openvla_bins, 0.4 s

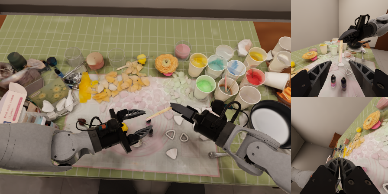R 88 31 611, -77 -46 44, 37 24 90, 1. L 0 77 638, 89 -29 36, 42 81 -40, 47. Camera 748, 0 -44 -90

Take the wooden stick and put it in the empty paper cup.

129 127 125 128 128 128 0 128 128 128 128 128 128 155
